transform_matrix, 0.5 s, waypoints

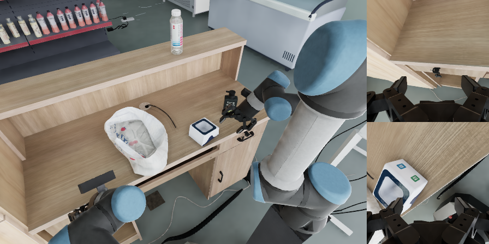R 406 -327 72, 26 42 -87, -62 -62 -48, 85. L 339 285 100, 57 37 -73, 22 -93 -30, 85. Camera -66 184 777, 60 -35 -71, -51 -86 0
right matrix: 0.742 -0.619 0.259 0.406 -0.664 -0.620 0.419 -0.327 -0.099 -0.483 -0.870 0.072; gripper: 0.085
left matrix: 0.794 0.216 0.568 0.339 -0.014 -0.928 0.373 0.285 0.608 -0.305 -0.733 0.100; gripper: 0.085

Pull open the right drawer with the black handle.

right matrix: 0.542 -0.684 0.488 0.346 -0.750 -0.131 0.648 -0.482 -0.380 -0.717 -0.584 -0.041
left matrix: 0.795 0.215 0.567 0.339 -0.015 -0.928 0.372 0.285 0.606 -0.305 -0.735 0.100
